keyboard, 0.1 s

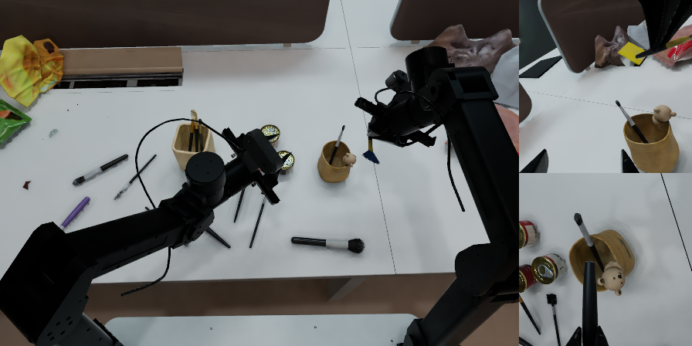R 229 649 418, -29 92 28, 88 37 -31, 8. L 39 641 384, 77 9 63, 57 33 -75, 42. Camera 849, 0 89 45, 100 0 0

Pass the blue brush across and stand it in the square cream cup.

R> a12 r6 w1 k1 e1 j1 x8 L> a1 r4 i2 l1
